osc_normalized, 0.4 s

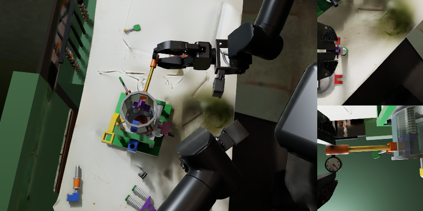R 423 -226 187, 97 24 -2, 4 -5 100, 52. L 217 35 116, -9 -12 -99, -78 63 -1, 5. Camera 304 198 1105, 8 -29 -96, -97 -26 0

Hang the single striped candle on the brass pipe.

[0.000, 0.000, 0.000, 0.000, 0.000, 0.000, 0.08, 0.054, -0.014, 0.325, 0.005, 0.001, 0.048, 1.00]
